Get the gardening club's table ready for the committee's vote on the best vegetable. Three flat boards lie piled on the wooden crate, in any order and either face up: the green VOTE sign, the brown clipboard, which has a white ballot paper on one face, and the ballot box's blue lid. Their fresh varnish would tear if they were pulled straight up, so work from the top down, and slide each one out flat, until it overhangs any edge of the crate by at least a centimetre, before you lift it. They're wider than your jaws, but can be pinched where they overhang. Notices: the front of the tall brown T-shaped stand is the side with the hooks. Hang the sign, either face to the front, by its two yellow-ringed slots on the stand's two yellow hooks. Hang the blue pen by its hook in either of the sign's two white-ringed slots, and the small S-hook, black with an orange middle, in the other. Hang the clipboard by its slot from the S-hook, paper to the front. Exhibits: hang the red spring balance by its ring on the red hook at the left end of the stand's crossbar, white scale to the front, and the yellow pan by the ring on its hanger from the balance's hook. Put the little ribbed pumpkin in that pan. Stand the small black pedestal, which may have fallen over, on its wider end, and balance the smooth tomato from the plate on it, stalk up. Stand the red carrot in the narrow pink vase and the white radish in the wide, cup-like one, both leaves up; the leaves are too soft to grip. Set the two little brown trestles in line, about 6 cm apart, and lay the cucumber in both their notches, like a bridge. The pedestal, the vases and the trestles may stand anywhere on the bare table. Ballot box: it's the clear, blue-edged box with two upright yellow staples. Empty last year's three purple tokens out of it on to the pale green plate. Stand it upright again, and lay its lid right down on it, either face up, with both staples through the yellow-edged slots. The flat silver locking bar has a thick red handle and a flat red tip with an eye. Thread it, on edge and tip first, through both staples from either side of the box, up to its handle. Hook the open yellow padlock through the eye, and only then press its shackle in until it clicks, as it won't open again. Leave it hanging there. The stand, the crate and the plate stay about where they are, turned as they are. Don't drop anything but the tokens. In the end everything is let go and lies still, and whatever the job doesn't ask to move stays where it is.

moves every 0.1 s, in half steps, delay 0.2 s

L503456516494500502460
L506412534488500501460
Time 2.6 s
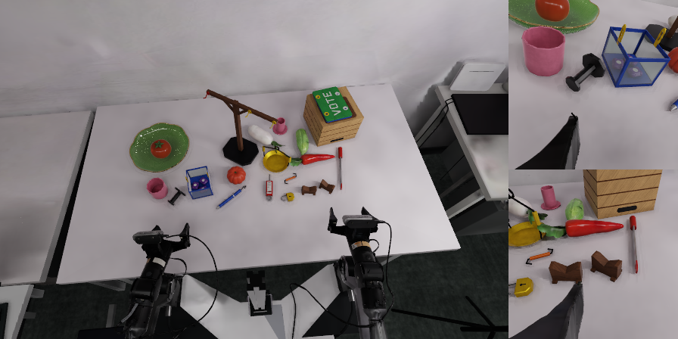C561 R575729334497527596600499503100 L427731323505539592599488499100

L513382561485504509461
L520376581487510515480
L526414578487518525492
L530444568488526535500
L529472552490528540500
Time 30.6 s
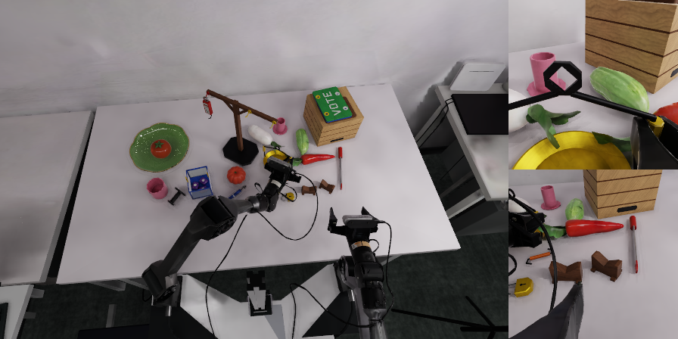C561 R575729334497527596600499503100 L530743394544513589589506455010

L498504500
L498504500
L498504500
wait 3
L500486498
L500468498
L496444498
L494420498504498496491
L474394493508500494491
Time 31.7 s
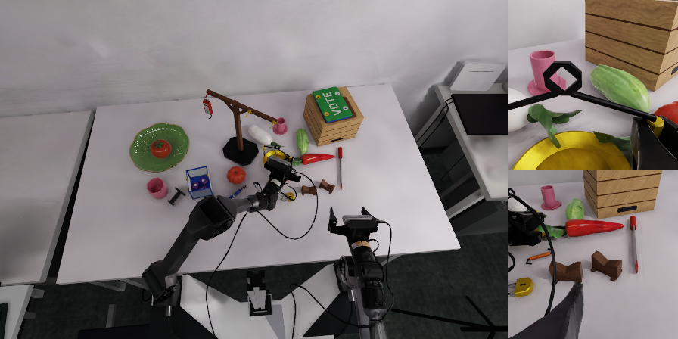C561 R575729334497527596600499503100 L530743395544516588589506455010

L457380488510500495491
L433378480510500495491
L419380476512500495491
L410388469512502495491
L406394465512502493491
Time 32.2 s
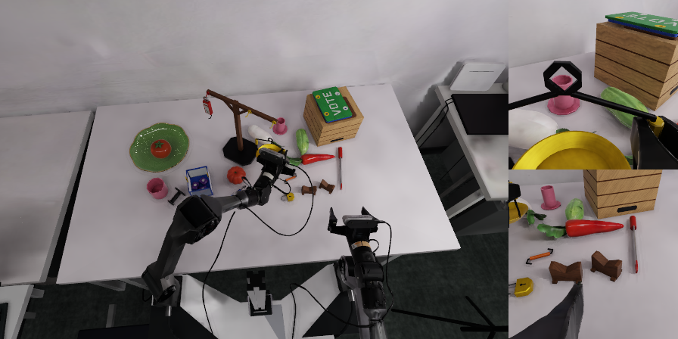C561 R575729334497527596600499503100 L521726393543516589589505455010

L414410465512502493491
L424424466512502495491
L430434468512502495491
L428442470512502497491
L425446474512502495491
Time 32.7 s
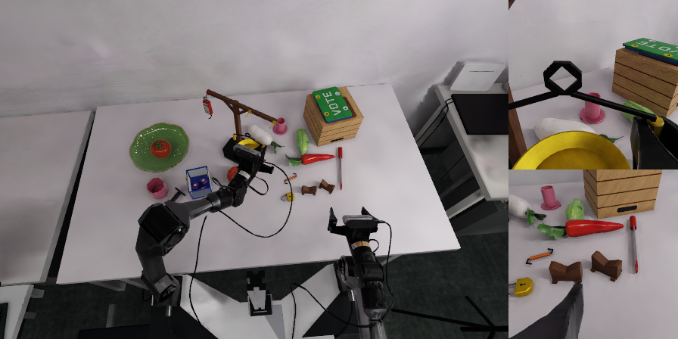C561 R575729334497527596600499503100 L502711387543512589589506456010

L425450476512502497491
L426464496512502497491
L427476516512502499491
L434484526512502499491
L450494539510504499491
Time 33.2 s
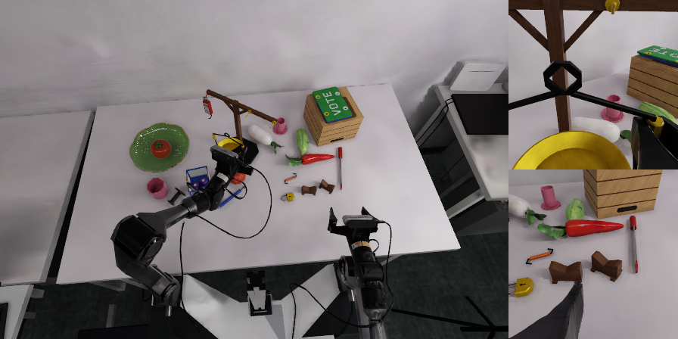C561 R575729334497527596600499503100 L486705383543510590590507456010

L465500550510506497491
L473510563508508496491
L476516565508508496491
L477518561506510496491
L477520559506510496491
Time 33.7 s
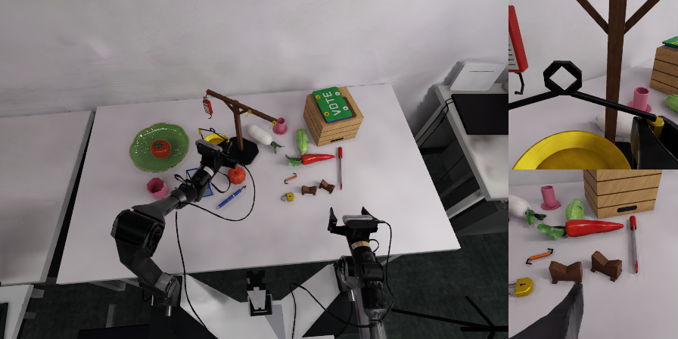C561 R575729334497527596600499503100 L472711394542511590590510457010

L473522549504510494491
L474518535502510494491
L479512525502510492491
L487502519504510494491
L501494520506508494491
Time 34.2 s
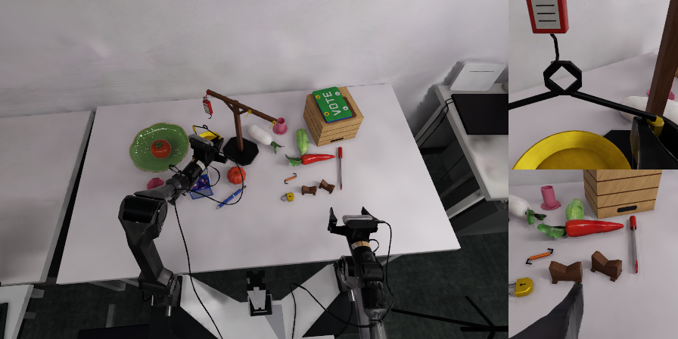C561 R575729334497527596600499503100 L463721404544516588589509454010

L513488523506508494491
L519484523506508492491
L517484521506506492491
L515482515506506494491
L517482513506504494491
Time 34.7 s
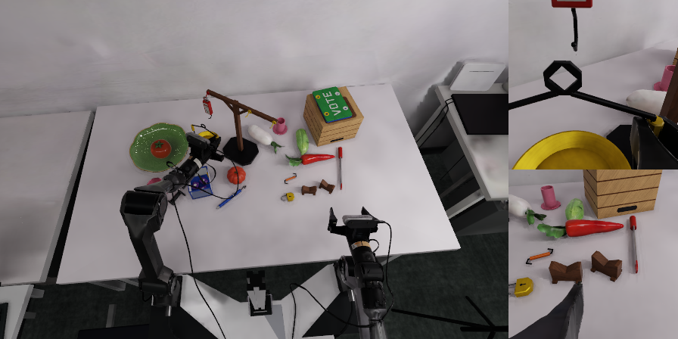C561 R575729334497527596600499503100 L460725408546517587588507452010

L521480513506504494491
L525480515506504496491
L523480513506504494491
L524480509506504494491
L522480503506506494491
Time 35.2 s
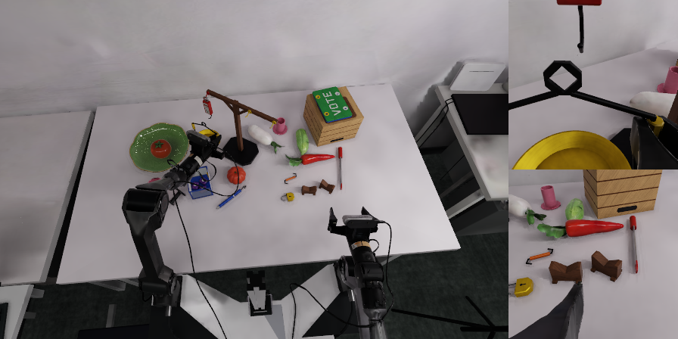C561 R575729334497527596600499503100 L461726411546517587588507452010

L522478503506506494491
L520478501506504494491
L520478501506504494491
L518482499506504496491
L512484501506504496491
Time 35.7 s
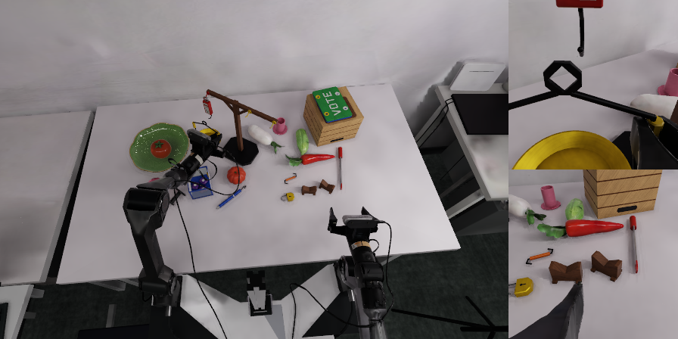C561 R575729334497527596600499503100 L461725412546517587588506452010

L506488500504502496491
L502494500
hold
hold
hold
